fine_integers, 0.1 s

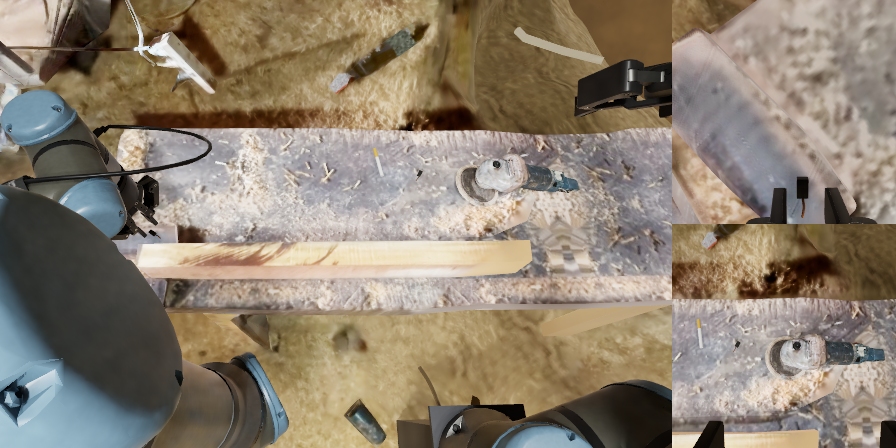R 369 -319 416, 46 -2 -89, -3 -100 1, 87. L 404 346 55, 1 0 -100, 83 -56 0, 25. Camera 80 -1 752, 42 -2 -91, -2 -100 1
36911,-31927,41554,30383,-489,7382,8732,40380,34585,5503,27731,14725,83,2499

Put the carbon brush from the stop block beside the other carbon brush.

36912,-31927,41557,30383,-489,7382,8733,40287,34573,4404,27731,14739,70,2450
